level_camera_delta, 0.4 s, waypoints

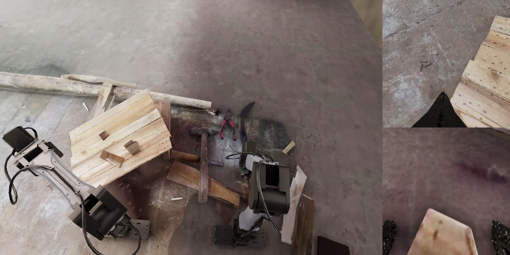R 348 963 356, 61 79 -4, -8 0 -100, 91. L -508 746 349, -42 84 33, 62 0 78, 0. Camera 977, 2 83 55, 100 -2 0

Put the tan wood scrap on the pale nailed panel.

R503500500500500497501 L500500500
